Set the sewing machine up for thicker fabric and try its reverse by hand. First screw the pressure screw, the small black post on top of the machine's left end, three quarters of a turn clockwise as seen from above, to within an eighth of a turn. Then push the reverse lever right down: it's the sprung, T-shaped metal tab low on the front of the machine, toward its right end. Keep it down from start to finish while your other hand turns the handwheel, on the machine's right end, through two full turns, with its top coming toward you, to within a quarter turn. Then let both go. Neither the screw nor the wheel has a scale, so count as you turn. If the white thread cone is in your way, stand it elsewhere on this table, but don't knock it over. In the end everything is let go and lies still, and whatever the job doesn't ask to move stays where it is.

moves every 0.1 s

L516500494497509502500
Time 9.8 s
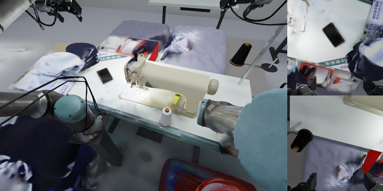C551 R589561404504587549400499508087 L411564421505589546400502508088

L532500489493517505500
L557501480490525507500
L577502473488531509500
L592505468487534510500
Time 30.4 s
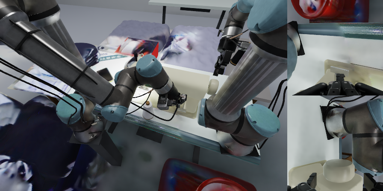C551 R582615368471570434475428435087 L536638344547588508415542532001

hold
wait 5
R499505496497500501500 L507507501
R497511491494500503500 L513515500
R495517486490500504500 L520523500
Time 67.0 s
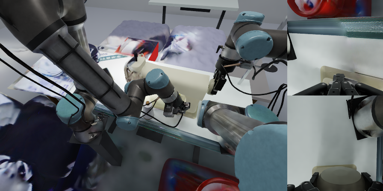C551 R578628360493599491464489407081 L543653344547588507415542532000

R501501506529500489490 L501498502
R501501504520500493514 L501498502
R500501503513500495507 L501498502
R499501500497500502507 L501498502
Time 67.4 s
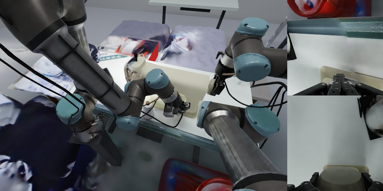C551 R579628361500600510464509407081 L543653344547588507415542532000

R499501498483500507507 L501498502
R498500496465500514507 L501498502
R497498493451500519500 L501498502
R497496492441500523500 L501498502
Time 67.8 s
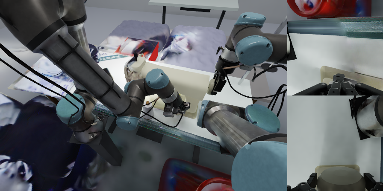C551 R578628360491599487465484408087 L543653344547588507415542532000

R496495492434500525500 L501498502
R497494493434500525500 L501498502
R497493494436500525500 L501498502
R498493495448500520500 L501498502
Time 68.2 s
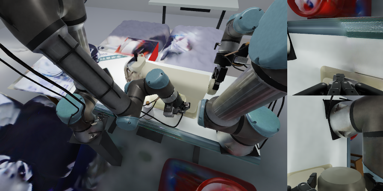C551 R577627358475579444472438427087 L543653344547588507415542532000

R498494496458500516500 L501498502
R499496497472500511486 L501498502
R499497498483500507486 L501498502
R499500500497500502486 L501498502
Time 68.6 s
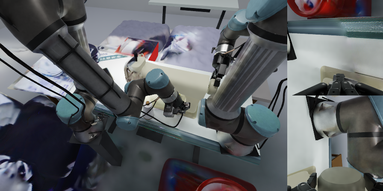C551 R577626357467552421481415451084 L543653344547588507415542532000

R500501501508500497490 L501498502
R500503502522500492492 L501498502
R501505504533500488500 L501498502
R502505505540500485500 L501498502
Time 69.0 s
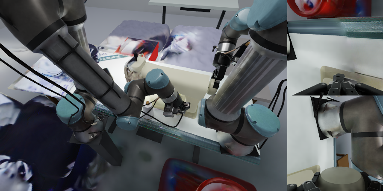C551 R577626357470564430477423440076 L543653344547588507415542532000

R502505506544500484500 L501498502
R502505507545500483500 L501498502
R502504507545500483500 L501498502
R502504507544500483500 L501498502
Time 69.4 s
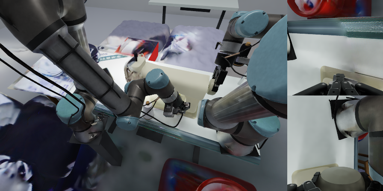C551 R578627358480589458468454417076 L543653344547588507415542532000

R502503508544500483500 L501498502
R502502507541500484500 L501498502
R502502507539500485500 L501498502
R502501506533500488500 L501498502
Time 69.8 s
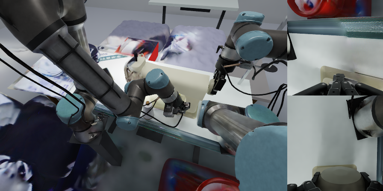C551 R578628360493599491464490407076 L543653344547588507415542532000

R502501505528500490500 L501498502
R501501504520500493511 L501498502
R501501503512500496511 L501498502
R500501500497500501511 L501498502
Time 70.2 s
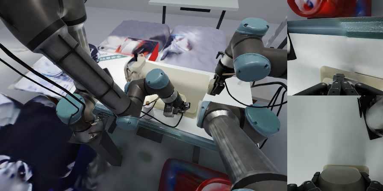C551 R579628361500600510464509407077 L543653344547588507415542532000

R499501498483500506511 L501498502
R497500495465500513508 L501498502
R497498493451500519500 L501498502
R496497492441500523500 L501498502
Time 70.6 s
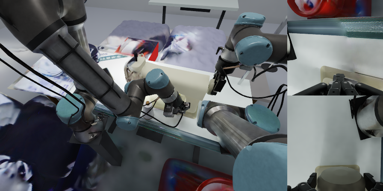C551 R578628360492599487465485408087 L543653344547588507415542532000

R496495492434500526500 L501498502
R497494493434500526500 L501498502
R497492494436500525500 L501498502
R498493495447500521500 L501498502
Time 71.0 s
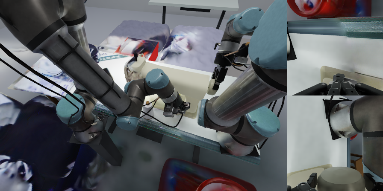C551 R577627358475579444472438426087 L543653344547588507415542532000

R498494496458500516500 L501498502
R499496497472500511500 L501498502
R499497498483500507500 L501498502
R499499499491500504500 L501498502
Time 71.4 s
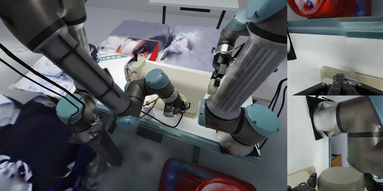C551 R577626357466552421481414452087 L543653344547588507415542532000

R499499500496500502500 L501498502
L501498502
L501498502
L501498502
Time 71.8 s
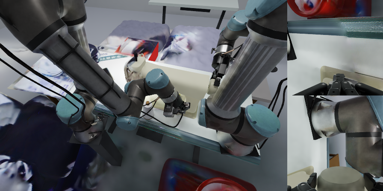C551 R577626357466550420482413454087 L543653344547588507415542532000

L501498502
L501498502
L501498502
L501498502
L501498502
L501498502
R501500500500500500486 L501498502
R501500500500500500486 L501498502
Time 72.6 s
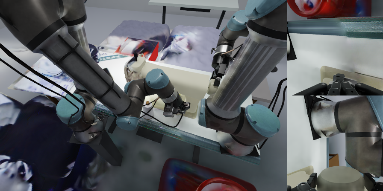C551 R577626357466549420483413454087 L543653344547588507415542532000

R501501500506500497486 L501498502
R501502501512500495490 L501498502
R501504502523500491493 L501498502
R502505503533500487493 L501498502
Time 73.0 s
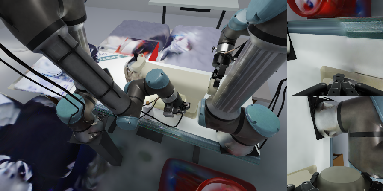C551 R577626357467555423481416449080 L543653344547588507415542532000

R502506504540500485493 L501498502
R503506505544500483490 L501498502
R503505506545500483490 L501498502
R503505506545500482490 L501498502
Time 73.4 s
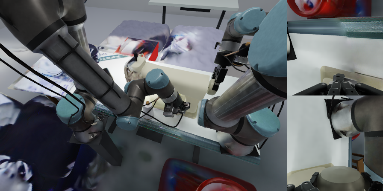C551 R577627358475581446471441425080 L543653344547588507415542532000

R503504507544500483490 L501498502
R503504507544500483490 L501498502
R503503507541500484490 L501498502
R503502507539500485490 L501498502
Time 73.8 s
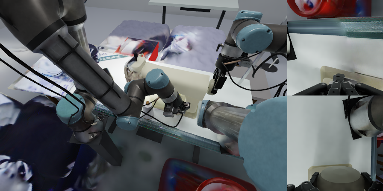C551 R578628360490598484465481408080 L543653344547588507415542532000

R503502506533500487490 L501498502
R502501505528500489490 L501498502
R502501503519500493514 L501498502
R501501502512500495507 L501498502
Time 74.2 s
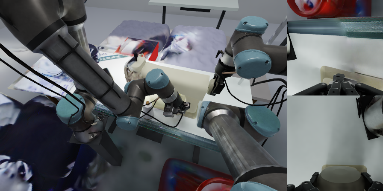C551 R578628361499600508465507407081 L543653344547588507415542532000

R501501501507500498507 L501498502
R501501501503500499507 L501498502
R501501501502500499507 L501498502
L501498502
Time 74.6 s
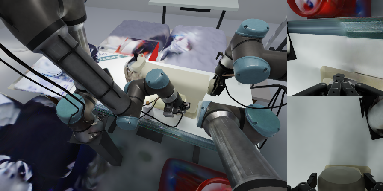C551 R579628361501599512465512407087 L543653344547588507415542532000

L501498502
L501498502
L501498502
L501498502
L501498502
L501498502
L501498502
L501498502
L501498502
R500497499 L501498502
R500494499 L501498502
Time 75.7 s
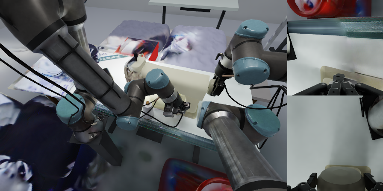C551 R579628361501599512465512407087 L543653344547588507415542532000

R500481498499500501500 L500495500
R500469497498500501500 L500492499
R500457497496500502500 L499485497
R500448497493500503500 L499479496
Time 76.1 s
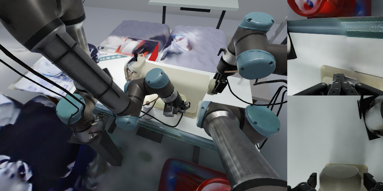C551 R579624360501599511465511407087 L543653345547588508415542532000

R501445499491500504500 L499472494
R502443500490500504500 L500467494
R502452502491500504500 L493459495
R502460502492500503500 L486453495
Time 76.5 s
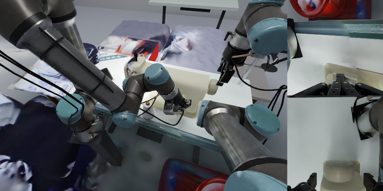C551 R579611360498600504465502407087 L543646343547588508415542532000

R502473502495500502500 L481451495500500500526
R501483501497500501500 L478450495500500500526
R501491501 L479456495500500500540
R500495501 L482462496499500500540
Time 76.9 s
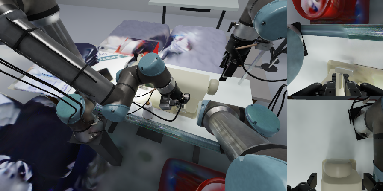C551 R579604360496600499465498407087 L538634342546588508415542532022

R500498501 L487473497499501500537
L492482498499501499526
L496489498500501499513
L498493498500500499512
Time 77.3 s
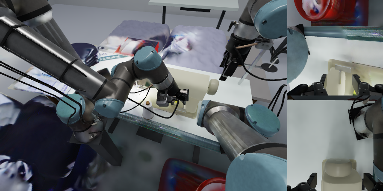C551 R579604361496600499465498407087 L535630342546588507415542532053

L499496498
L500497499
hold
hold
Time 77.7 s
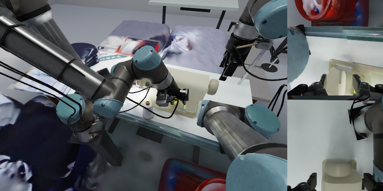C551 R579604361496600499465498407087 L535629342547588507415542532053

hold
hold
hold
hold
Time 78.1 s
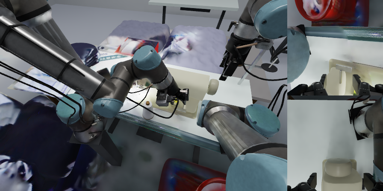C551 R579604361496600499465498407087 L535628342547588507415543532053

hold
hold
hold
hold
